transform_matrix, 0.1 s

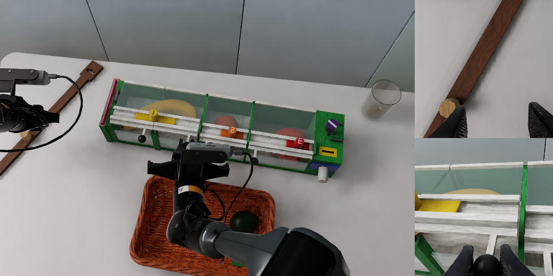R 368 53 113, 88 20 -43, 14 -98 -17, 18. L 390 400 111, 38 4 -92, 9 -100 0, 38. Camera 20 -35 939, 41 5 -91, 12 -99 0
right matrix: 0.454 0.144 0.879 0.368 -0.086 -0.975 0.204 0.053 0.887 -0.169 -0.430 0.113; gripper: 0.018
left matrix: 0.919 0.093 0.383 0.390 0.084 -0.996 0.039 0.400 0.385 -0.003 -0.923 0.111; gripper: 0.038

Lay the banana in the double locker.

right matrix: 0.454 0.129 0.882 0.364 -0.072 -0.981 0.180 0.055 0.888 -0.145 -0.436 0.100; gripper: 0.011
left matrix: 0.904 0.197 0.379 0.384 0.182 -0.980 0.075 0.423 0.387 0.001 -0.922 0.097
